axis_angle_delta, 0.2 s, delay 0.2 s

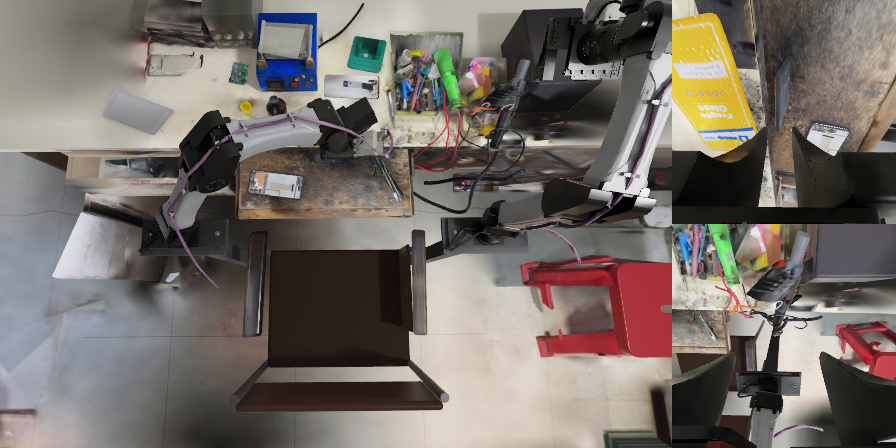R 269 -438 405, 48 2 -88, 2 -100 -2, 87. L 226 11 118, 15 -17 -97, -99 1 -16, 24. Camera -146 4 1058, 18 0 -98, -1 -100 0

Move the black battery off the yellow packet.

right position: 0.0 0.0 0.0
left position: 0.7 -0.9 -0.6; rotation: -0.42 -0.85 0.32 2.3; gripper: 2.4
